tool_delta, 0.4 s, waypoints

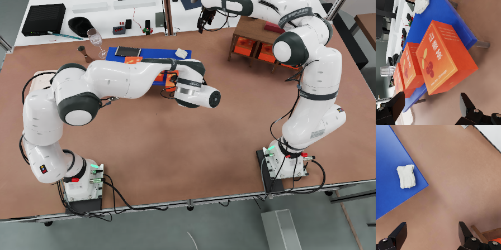R 75 825 985, -11 99 7, 60 1 80, 78. L -86 923 669, -50 60 62, 45 79 -41, 81. Camera 1136, -2 90 43, 100 2 0

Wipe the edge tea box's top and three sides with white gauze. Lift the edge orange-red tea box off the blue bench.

R552442561501502491501 L489528524542554525507
